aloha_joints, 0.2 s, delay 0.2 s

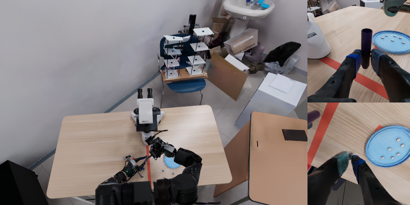R joints 45 25 -67 85 50 -21 -85, 263 -65 120, 0 0 -100, 54 -84 -1, 8. L joints -18 -16 67 27 -16 -17 -67, 263 11 79, 54 -84 0, -84 -54 0, 13. Camera -114 -37 1285, 56 -3 -83, -9 -100 -2
[-0.322, -0.282, 1.169, 0.479, -0.281, -0.293, -1.163, 0.14, 0.778, 0.439, -1.168, 1.482, 0.865, -0.366, -1.490, 0.08]

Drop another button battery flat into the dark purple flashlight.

[-0.322, -0.282, 1.169, 0.479, -0.281, -0.293, -1.163, 0.00, 0.905, 0.297, -1.273, 1.413, 0.920, -0.473, -1.515, 0.03]
